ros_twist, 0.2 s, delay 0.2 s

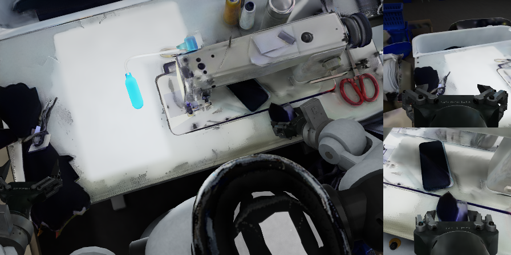R 284 -264 14, 48 12 -87, 26 -97 1, 67. L 301 340 232, 77 -22 -60, -27 -96 1, 102. Camera 12 68 1359, 22 -7 -97, -28 -96 0

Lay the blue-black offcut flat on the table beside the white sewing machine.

right_twist: {linear: {x: -0.001, y: 0.005, z: 0.001}, angular: {x: 0.00, y: 0.00, z: 0.00}}
right_gripper: {position: 0.079}
left_twist: {linear: {x: 0.000, y: 0.000, z: 0.000}, angular: {x: 0.00, y: 0.00, z: 0.00}}
left_gripper: {position: 0.102}
